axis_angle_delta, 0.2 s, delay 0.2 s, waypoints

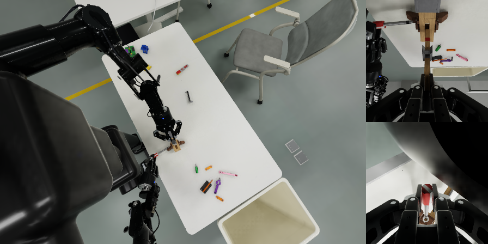R 138 -71 48, 41 69 -60, -8 68 73, 17. L 274 -60 185, -3 -73 -68, 100 -4 -1, 10. Camera 280 -142 846, 11 21 -97, 89 -46 0

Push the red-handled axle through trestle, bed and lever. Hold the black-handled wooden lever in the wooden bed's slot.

right position: 0.1 0.6 0.0; rotation: 0.15 0.02 -0.99 3.7; gripper: 0.3
left position: -0.3 -0.1 -1.0; rotation: -0.81 -0.41 -0.41 0.8; gripper: 0.0
